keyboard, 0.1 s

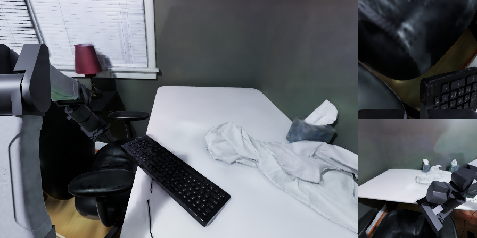R -237 437 534, 28 90 33, 64 -43 64, 0. Camera 507, 1 51 86, 100 -3 0

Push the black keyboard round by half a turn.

> r1
